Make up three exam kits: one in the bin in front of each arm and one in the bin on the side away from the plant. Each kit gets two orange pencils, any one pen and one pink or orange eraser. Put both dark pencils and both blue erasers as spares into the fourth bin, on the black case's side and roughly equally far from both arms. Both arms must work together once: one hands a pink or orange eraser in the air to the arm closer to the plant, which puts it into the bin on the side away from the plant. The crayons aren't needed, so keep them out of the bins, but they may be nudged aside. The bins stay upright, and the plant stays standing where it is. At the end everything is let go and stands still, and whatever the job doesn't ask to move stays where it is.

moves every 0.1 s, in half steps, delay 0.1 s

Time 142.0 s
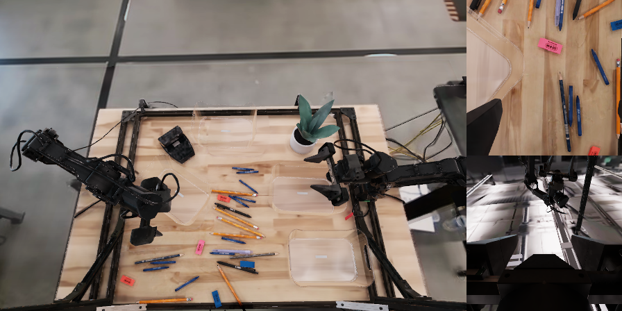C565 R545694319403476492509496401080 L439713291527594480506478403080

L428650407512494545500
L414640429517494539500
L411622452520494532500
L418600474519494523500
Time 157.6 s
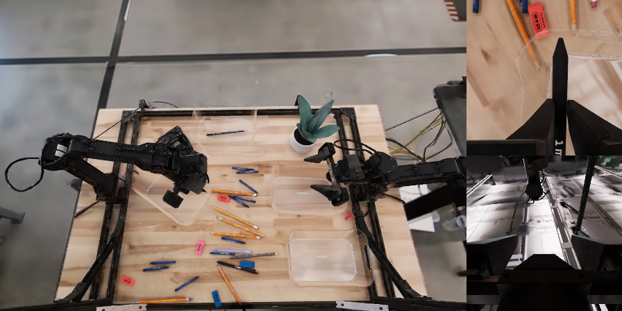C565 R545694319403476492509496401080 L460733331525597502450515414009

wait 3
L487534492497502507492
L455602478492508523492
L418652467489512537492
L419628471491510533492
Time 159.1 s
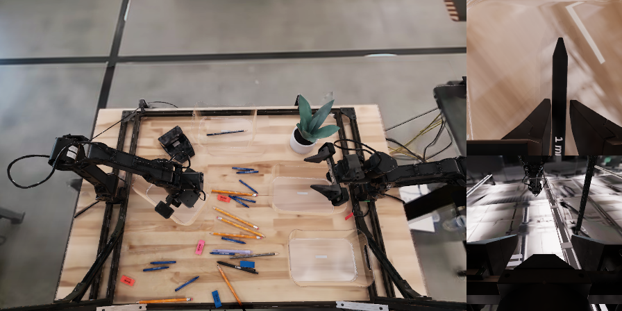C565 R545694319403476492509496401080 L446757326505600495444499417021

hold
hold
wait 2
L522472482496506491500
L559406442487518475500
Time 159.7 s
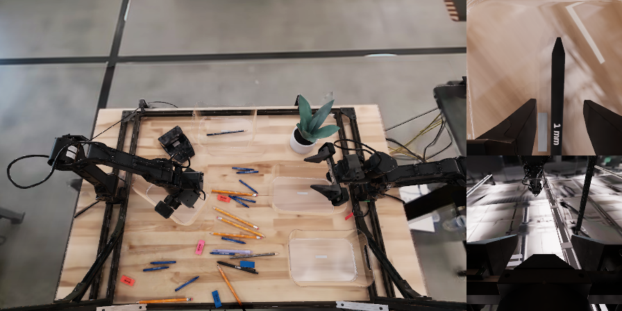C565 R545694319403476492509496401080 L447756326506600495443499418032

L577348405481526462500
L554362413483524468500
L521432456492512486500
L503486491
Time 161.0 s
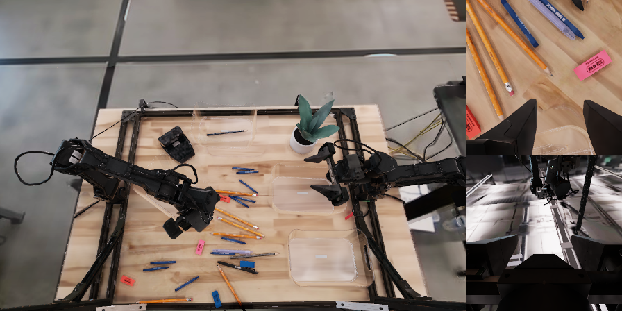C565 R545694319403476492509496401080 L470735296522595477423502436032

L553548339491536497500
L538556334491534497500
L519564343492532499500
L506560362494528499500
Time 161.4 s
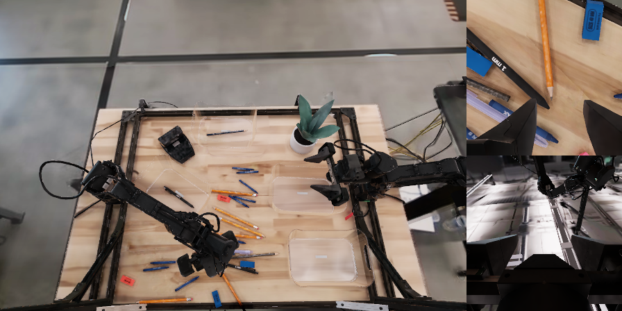C565 R545694319403476492509496401080 L480747265517593466410500456032

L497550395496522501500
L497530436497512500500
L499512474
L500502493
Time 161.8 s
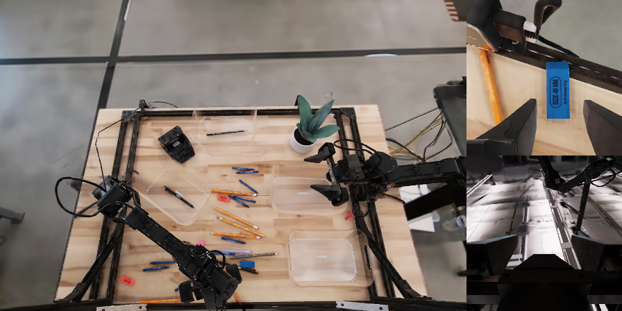C565 R545694319403476492509496401080 L480756246512592462405499468032

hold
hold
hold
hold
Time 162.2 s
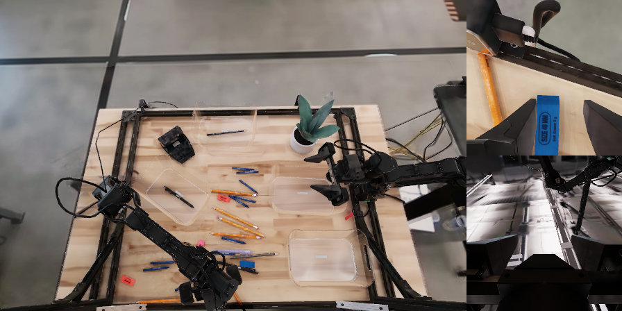C565 R545694319403476492509496401080 L480756246512592462405499468032

L501508509
L503512515500504500500
L503516518
L503512515
L501510509
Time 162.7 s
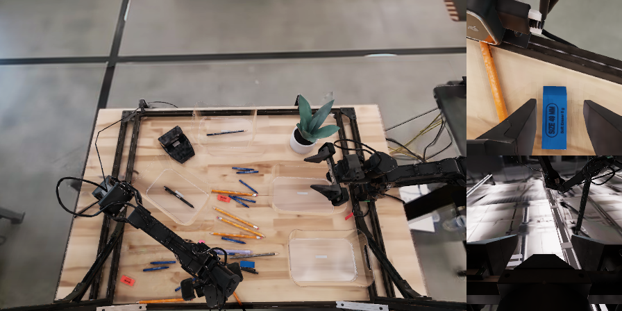C565 R545694319403476492509496401080 L481758248511592462405499469032

L500504503
hold
L500506500
L500512500
L497516500
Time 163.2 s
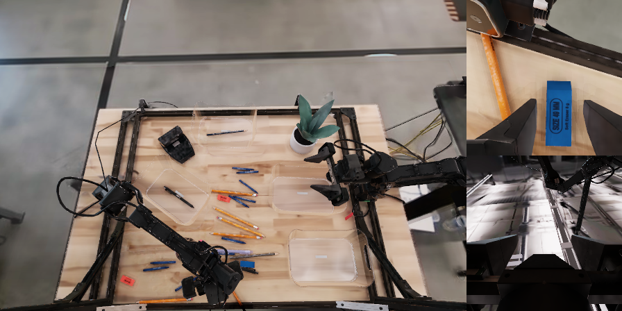C565 R545694319403476492509496401080 L481759249511592462405499469032

L497516500
L500512500
L500512500
L500508500
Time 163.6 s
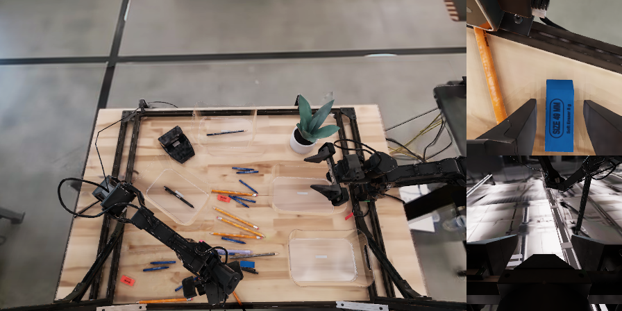C565 R545694319403476492509496401080 L481762249511592462405499469032

L498504501500502500468
L498500501500502500468
L497500500500502500480
L499500498498500501483
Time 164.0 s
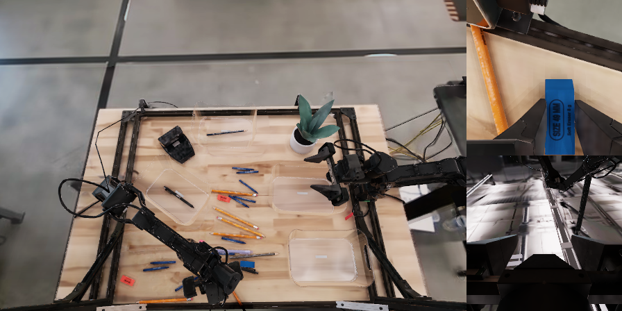C565 R545694319403476492509496401080 L481763249511592462405499470018

L499500498500500500483
L498502501500500500483
L498490501
L497476500
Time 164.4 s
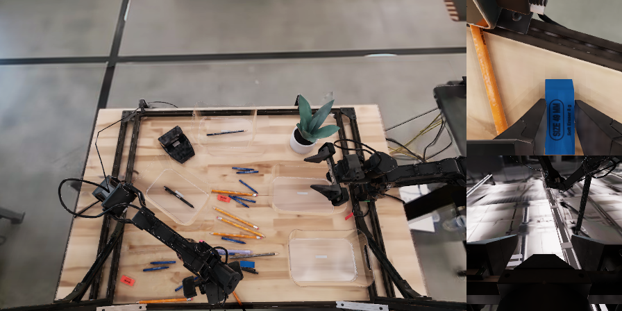C565 R545694319403476492509496401080 L481763249511592462405499470019

L499468498
L499480498
L500492500
hold
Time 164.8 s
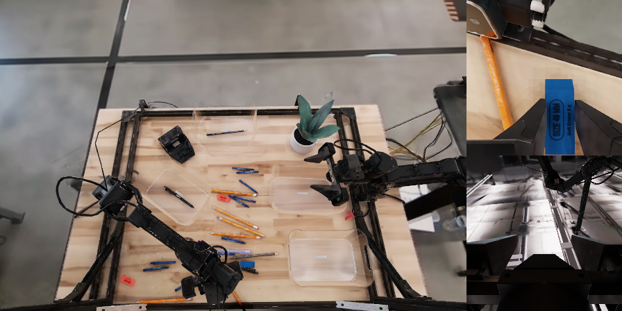C565 R545694319403476492509496401080 L481758249511592462405499470019

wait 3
L507496510500496500490
L534480542498480501490
L568454587498460501490
L593432633498442501490
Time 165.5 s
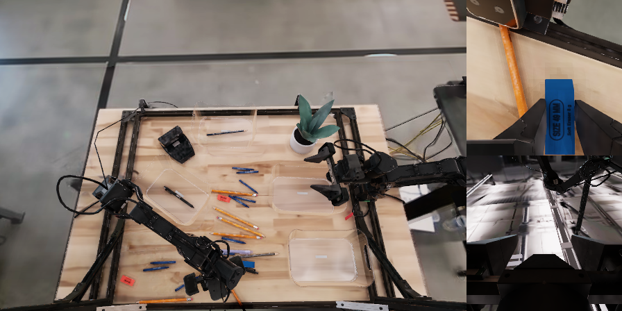C565 R545694319403476492509496401080 L485756255514591462408498462019

L601416673498428501490
L591406704496418501490
L573400730494412499490
L545400737494410499490
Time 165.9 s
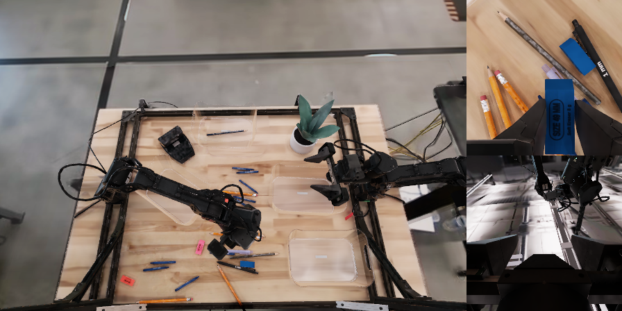C565 R545694319403476492509496401080 L502739290531591472438497421019

L518404732494414499490
L493412710493422497490
L477426677495434496490
L475444632495450496490
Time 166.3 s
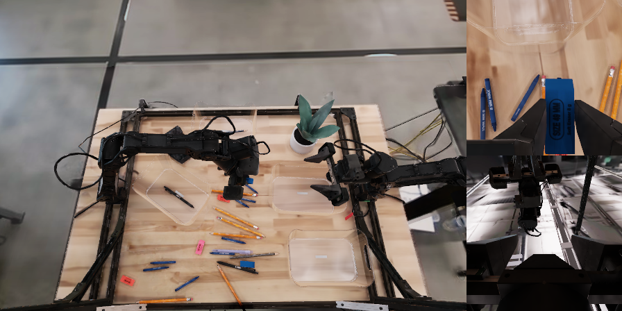C565 R545694319403476492509496401080 L503721334543590491491494401019

L481466577497470500490
L490486531500488500490
L498498504
hold
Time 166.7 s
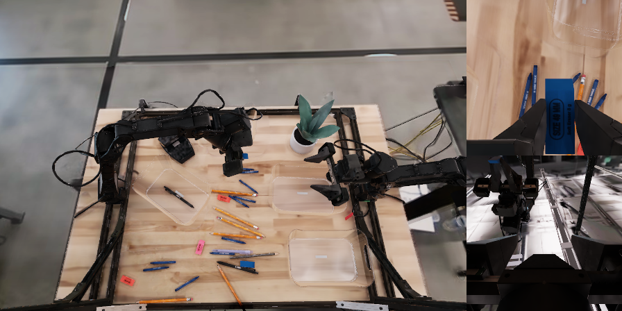C565 R545694319403476492509496401080 L499715347544590498510493401019

hold
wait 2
L504516527498490501490
L507562600499462508490
L498620686499430513490
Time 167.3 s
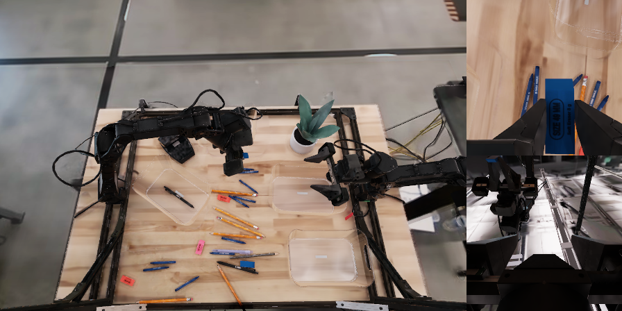C565 R545694319403476492509496401080 L500717351544590500515492401019

L468664741499410516490
L431674743497406517490
L412652703498418514490
L430600627500446510490
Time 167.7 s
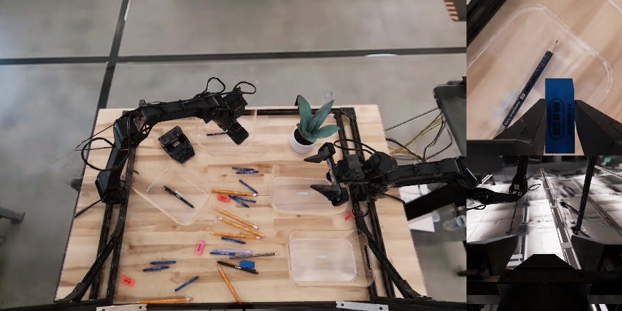C565 R545694319403476492509496401080 L489748394527594521568496427019

L469542551501478504490
L496508508
hold
hold
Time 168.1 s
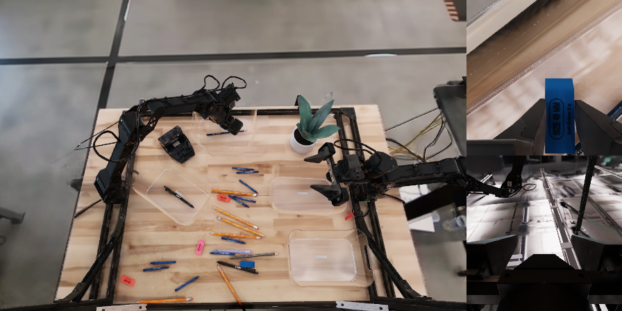C565 R545694319403476492509496401080 L483757404520595525579499439019

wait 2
L498498501500500500514
L500496500500500500511
L500496500500500500509
hold
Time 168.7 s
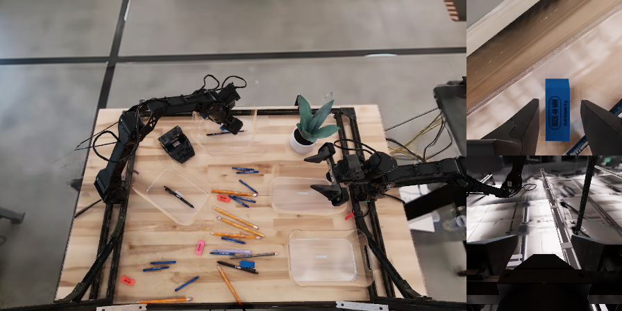C565 R545694319403476492509496401080 L483757404520595525579499439028

hold
hold
L511482478503510500500
L536440419508538504500
L554394350514568510500
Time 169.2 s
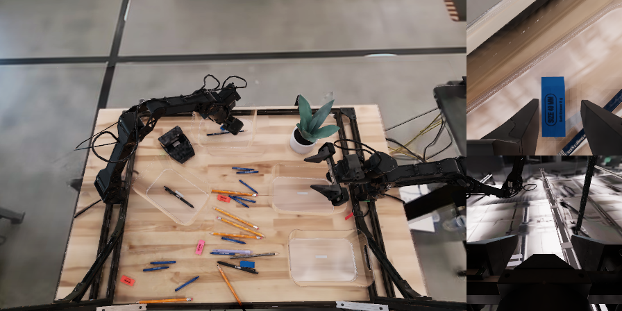C565 R545694319403476492509496401080 L484754401521594525576500435028

L550370309520584511500
L528378320520578508500
L506420376515554507500
L499468450508524504500
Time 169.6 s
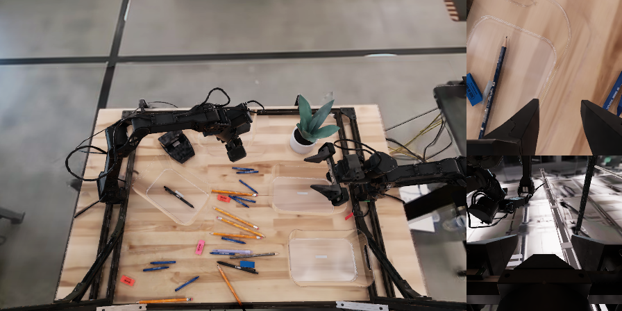C565 R545694319403476492509496401080 L493730370529593523533513406028

L499496491
hold
hold
hold
